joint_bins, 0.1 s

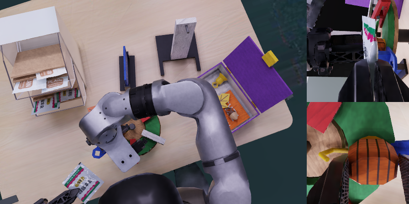R joints -109 -22 93 6 8 -29 72, 199 32 124, -9 -3 -100, -32 95 0, 31. L joints 29 66 17 -8 83 -71 60, 112 148 146, 27 -96 -6, -7 4 -100, 2. Camera 93 -26 968, 19 -7 -98, -34 -94 0

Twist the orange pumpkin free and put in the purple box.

126 127 127 128 131 127 130 46 128 128 128 128 128 128 128 0
